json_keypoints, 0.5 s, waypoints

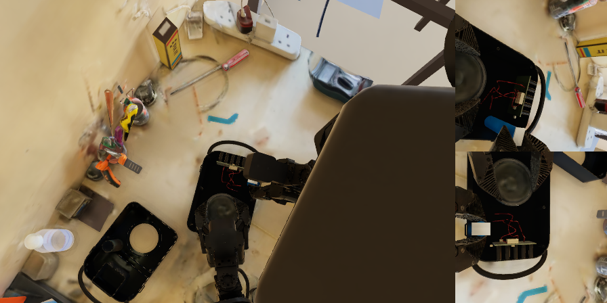R 169 -94 78, 44 12 -89, 28 -96 1, 19. L 213 -18 47, 43 -61 -66, -82 -58 0, 59. Camera 167 32 995, 9 -17 -98, -87 -50 0
{"right": {"points": [115.6, -108.4, 184.5, 163.1, -75.1, 77.6, 174.1, -112.5, 78.0]}, "left": {"points": [160.9, 55.4, 126.7, 180.6, -40.5, 46.8, 245.4, 5.3, 47.1]}}

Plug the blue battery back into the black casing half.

{"right": {"points": [115.4, -108.6, 175.7, 165.3, -84.1, 68.9, 171.1, -103.3, 69.1]}, "left": {"points": [160.9, 55.4, 126.7, 180.8, -40.3, 46.8, 245.1, 5.1, 47.1]}}
